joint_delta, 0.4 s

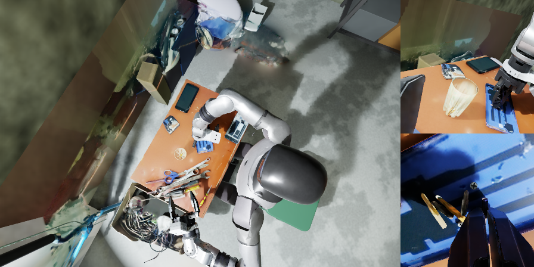R joints -104 -27 128 11 -12 -27 28, 250 -60 14, -1 0 -100, -21 98 0, 2. L joints 40 61 26 -20 -79 -1 -54, 201 193 191, 65 -76 -1, -71 -62 34, 77. Camera 173 94 933, 9 -19 -98, -90 -44 0

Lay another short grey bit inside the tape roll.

R487492497483508501513498 L500500500500500500500501
